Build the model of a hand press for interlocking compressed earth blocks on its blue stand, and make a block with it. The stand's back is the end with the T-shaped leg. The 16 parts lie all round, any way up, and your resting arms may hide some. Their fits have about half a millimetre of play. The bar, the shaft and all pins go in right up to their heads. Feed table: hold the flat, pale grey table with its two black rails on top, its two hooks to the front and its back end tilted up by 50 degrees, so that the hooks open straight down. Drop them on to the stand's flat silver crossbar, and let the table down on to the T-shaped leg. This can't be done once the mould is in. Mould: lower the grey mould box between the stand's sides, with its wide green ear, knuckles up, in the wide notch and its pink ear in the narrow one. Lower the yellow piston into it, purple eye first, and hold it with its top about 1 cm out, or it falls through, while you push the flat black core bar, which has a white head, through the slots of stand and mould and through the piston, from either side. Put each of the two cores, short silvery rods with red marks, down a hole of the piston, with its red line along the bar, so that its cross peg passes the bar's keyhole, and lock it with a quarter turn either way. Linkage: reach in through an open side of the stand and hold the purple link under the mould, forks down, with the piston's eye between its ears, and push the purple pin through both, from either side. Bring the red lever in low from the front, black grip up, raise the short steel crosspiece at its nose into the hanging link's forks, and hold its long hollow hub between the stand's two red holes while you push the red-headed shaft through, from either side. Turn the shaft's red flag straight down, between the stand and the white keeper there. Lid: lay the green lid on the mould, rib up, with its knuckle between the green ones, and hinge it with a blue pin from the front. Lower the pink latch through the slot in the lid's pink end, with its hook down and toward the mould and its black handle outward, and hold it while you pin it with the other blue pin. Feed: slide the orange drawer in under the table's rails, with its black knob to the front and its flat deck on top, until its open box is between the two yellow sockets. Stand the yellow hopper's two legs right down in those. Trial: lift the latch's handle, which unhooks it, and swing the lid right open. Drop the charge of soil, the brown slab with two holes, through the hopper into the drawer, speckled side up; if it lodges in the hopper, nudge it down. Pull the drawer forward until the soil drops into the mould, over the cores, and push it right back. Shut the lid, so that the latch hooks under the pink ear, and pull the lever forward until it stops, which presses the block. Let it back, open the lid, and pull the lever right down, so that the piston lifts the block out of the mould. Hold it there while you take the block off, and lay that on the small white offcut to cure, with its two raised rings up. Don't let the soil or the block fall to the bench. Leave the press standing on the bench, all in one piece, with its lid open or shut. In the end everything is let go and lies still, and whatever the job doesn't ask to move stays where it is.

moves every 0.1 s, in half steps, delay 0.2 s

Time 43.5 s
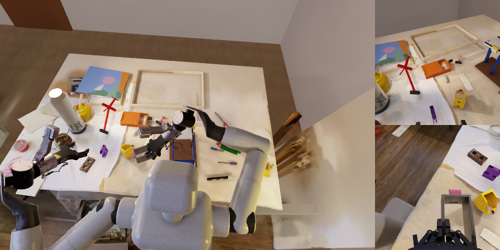C556 R460739368435571473462500593005e577705360 L390726371533558575590503457070e384722254

R565484526502514500496
R569490528502516500496
R569490528500516502496
R571494530500518502496
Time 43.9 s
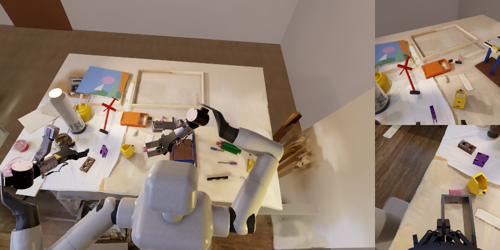C556 R473736374432571480472500596005e588704354 L390726371533558575590503457070e384722254

R571500530500518500496
R567502528500516500496
R542504516500510500496
R533506513500508500496
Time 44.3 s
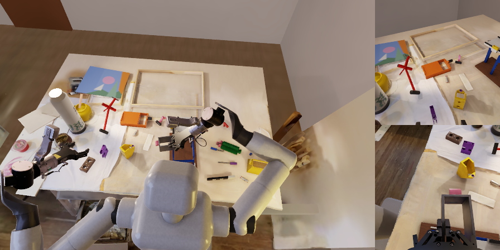C556 R485735379430570488482499598005e598705347 L390726371533558575590503457070e384722254

R535508513498508500496
R538506517498508500496
R529506513500506500496
R523506512500506500496
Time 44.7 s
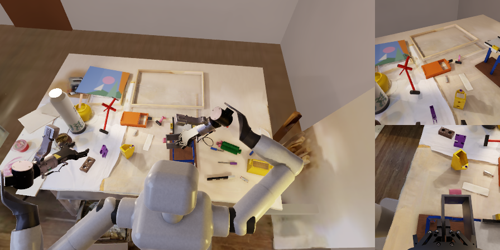C556 R494736382429570493489500599005e603706342 L390726371533558575590503457070e384722254

R521506508
R516506505500504500496
R514504505
R514504505500504500496
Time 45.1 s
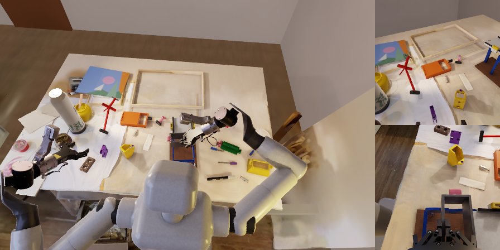C556 R498736384429570495492499600005e606706339 L390726371533558575590503457070e384722254

R515504507
R513504507498504500496
R508504503
R504504502
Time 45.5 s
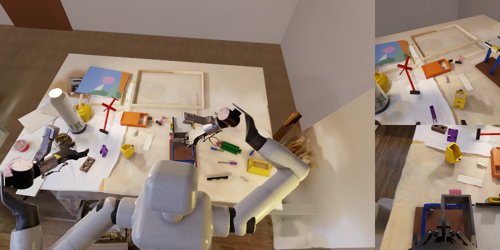C556 R501736385429570497494499600005e607707338 L390726371533558575590503457070e384722254

R502504500
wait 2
R502506500
R502510500
R500514500
R500518502500500498496
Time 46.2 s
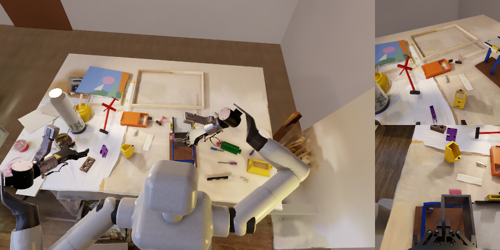C556 R501737385429570497495500600005e608707337 L390726371533558575590503457070e384722254

R500520502
R500520500
R500520498
R500522500
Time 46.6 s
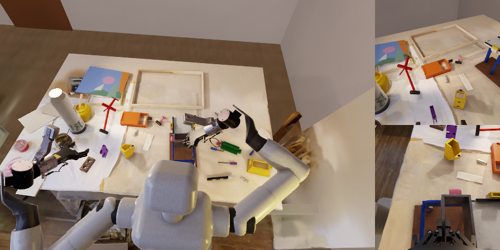C556 R501740386429571497496500600005e608708337 L390726371533558575590503457070e384722254

R500522500
R500522500
R500522498
R500520498
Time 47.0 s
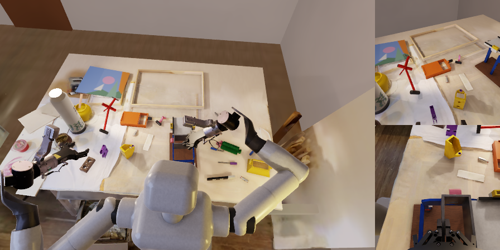C556 R501744386429571497496500600005e608709337 L390726371533558575590503457070e384722254

R500520498
R500520500
R500522500
R500520498
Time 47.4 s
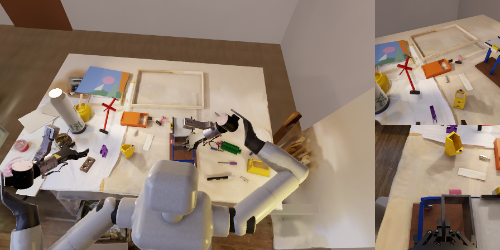C556 R501747386429571497496500600005e608710337 L390726371533558575590503457070e384722254

R500514498
R500512498
R500514500
R500514500
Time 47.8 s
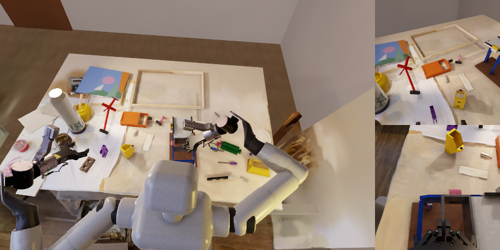C556 R501750386429571497496500600005e609712337 L390726371533558575590503457070e384722254

R500512498
R500514498
R500514500
R500500500
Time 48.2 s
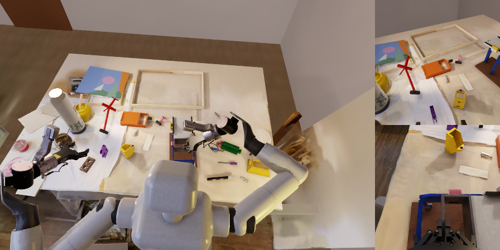C556 R501751386429570497496500600005e609712337 L390726371533558575590503457070e384722254

R500500500
hold
hold
R500502500500500500520
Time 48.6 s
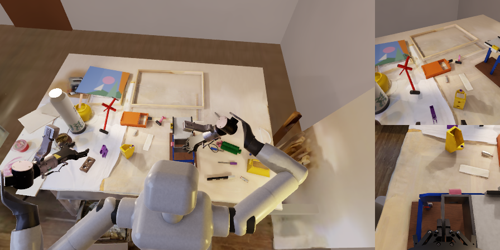C556 R501752386429571497496500600005e609712337 L390726371533558575590503457070e384722254

R500502500500500500520
R500502500500500500517
hold
hold
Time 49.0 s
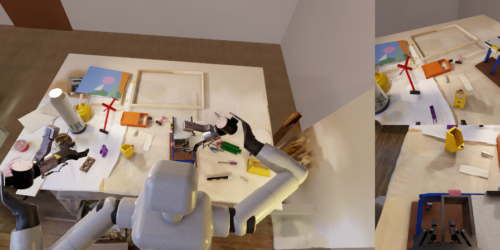C556 R501752386429571497496500600022e609712337 L390726371533558575590503457070e384722254

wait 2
R504498500
R506494501
R516484501
R524476504
R533466507
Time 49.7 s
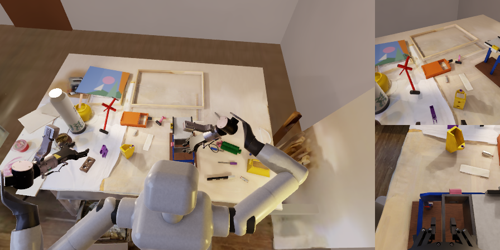C556 R502752385429571496495501600024e609712336 L390726371533558575590503457070e384722254

R537460507
R531466505
R523474506
R512486503
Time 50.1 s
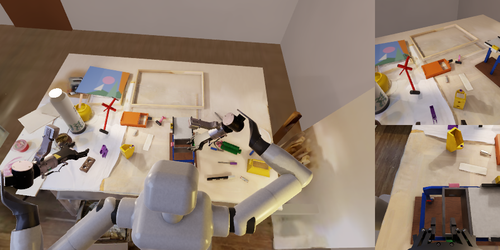C556 R508746386429571496495501600024e611710333 L390726371533558575590503457070e384722254

R504492504
hold
hold
R502498504
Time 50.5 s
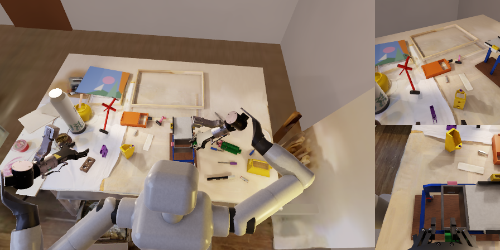C556 R510744386429571497495500600024e612709332 L390726371533558575590503457070e384722254

R505498508
R507498511
R507498513
R507500511
R507500509
R507500511
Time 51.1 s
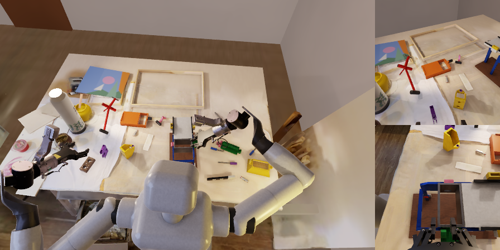C556 R512744388429570497496500600024e612709332 L390726371533558575590503457070e384722254

R505500510
R507500511e498486500
R507500511e498484500
R507500511
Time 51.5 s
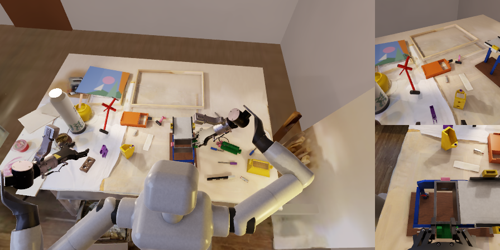C556 R513744390429570497495500600024e611709333 L390726371533558575590503457070e384722254

R505502508
R505502508
R503504506
R500508502
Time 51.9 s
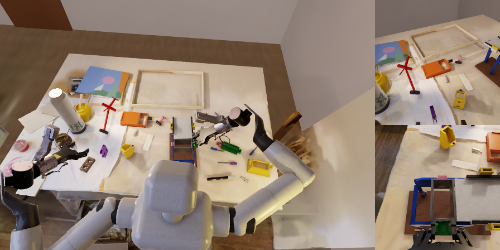C556 R514744392429570497496500600024e611707333 L390726371533558575590503457070e384722254

R500510500
R500510498e500490498
R500510498e500488498
R502508500
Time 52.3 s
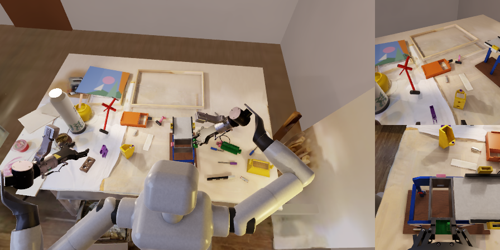C556 R514745393429570497496500600024e611707333 L390726371533558575590503457070e384722254

R502506500
R500504500
hold
R500504498
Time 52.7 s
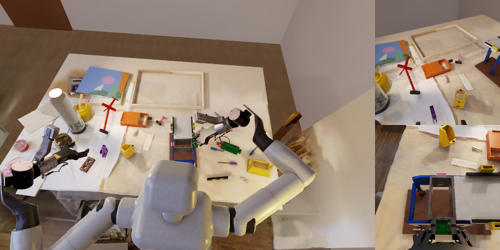C556 R514746393429570497495499600024e611706333 L390726371533558575590503457070e384722254

R500504498
R502504498
R502504498
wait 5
R502494500
R504486500
R514470501
R520454504
R521458506
R517468507
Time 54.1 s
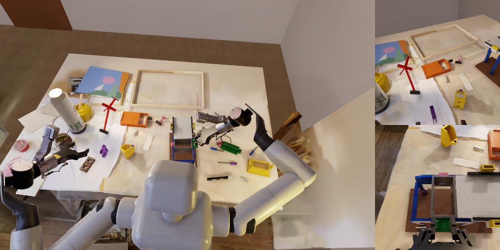C556 R516743392429571496495501600024e611705332 L390726371533558575590503457070e384722254

R509482505
R503488506e500486496
R500494502e500488498
R500494502
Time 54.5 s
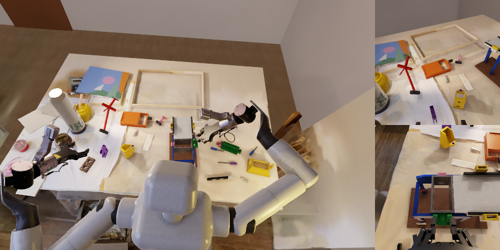C556 R519739392429571496495501600024e612703331 L390726371533558575590503457070e384722254

R500494502
R500496502
R498496502
R498496502
R498496502
R500496502
R500496502
R500496500
R498496500
R498496502
R498496500
R500496500
R500496500
R500496500
R500496500
R498496500
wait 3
L504502504e498502502
L515506511500504496500e491508511
L532510523501512490500e482516526
